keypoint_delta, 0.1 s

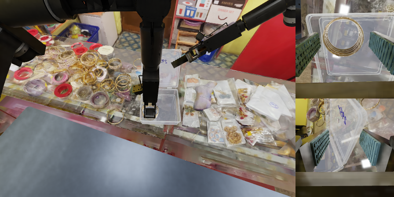R 115 372 407, -75 66 1, 39 43 82, 47. L 11 454 252, 0 100 -1, 3 1 100, 72. Base. Head 19 57. Camera 497, 1 84 54, 100 -1 0

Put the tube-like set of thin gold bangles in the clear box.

R500500500499498496502502504 L498491499501501504500501495 B500500500
